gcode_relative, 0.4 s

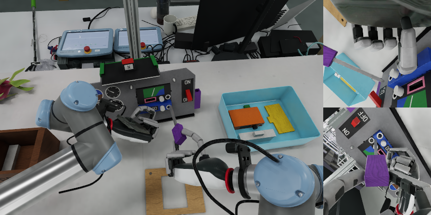R 485 -124 173, 93 27 -25, -37 56 -74, 36, tips -6 79 237, -4 136 227, -24 81 150, -42 83 144, -64 89 139. L 643 -41 95, 75 -65 -14, -40 -27 -88, 0, tips 8 115 218, 3 129 218, 19 91 151, 38 92 152, 53 88 141. Camera 216 -44 794, 53 -4 -85, -6 -100 1

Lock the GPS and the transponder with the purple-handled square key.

T1 G91 G1 X-1.0 Y-0.4 Z-3.3 A-6.3 B-0.7 C2.5 S0.0
T2 G91 G1 X7.4 Y-0.2 Z-2.6
